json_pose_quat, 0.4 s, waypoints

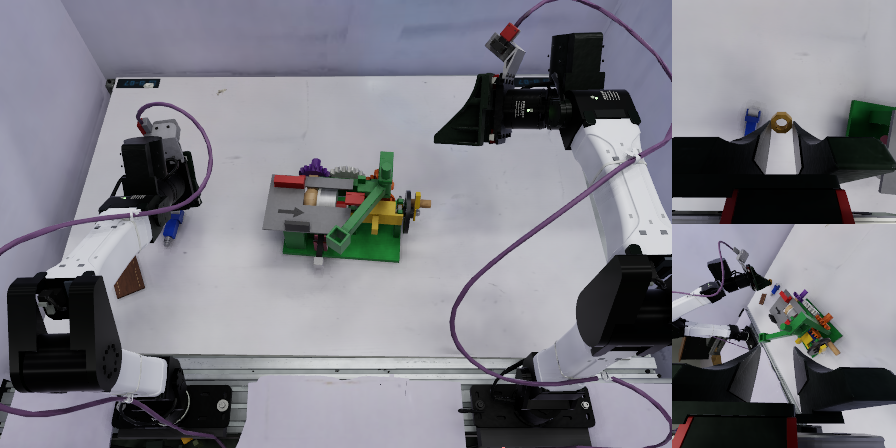R 360 -154 315, 32 88 -35, 57 -48 -66, 47. L 386 310 118, 76 -1 -66, 7 -99 9, 30. Camera -155 3 955, 48 2 -88, 0 -100 -2
{"right": {"position": [0.360, -0.154, 0.315], "rotation": [0.479, -0.804, -0.174, -0.306], "gripper": 0.047}, "left": {"position": [0.386, 0.310, 0.118], "rotation": [0.028, 0.908, 0.049, 0.414], "gripper": 0.030}}

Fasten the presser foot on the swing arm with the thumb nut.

{"right": {"position": [0.365, -0.146, 0.323], "rotation": [0.505, -0.822, -0.089, -0.248], "gripper": 0.048}, "left": {"position": [0.421, 0.268, 0.173], "rotation": [0.055, 0.866, 0.043, 0.496], "gripper": 0.000}}
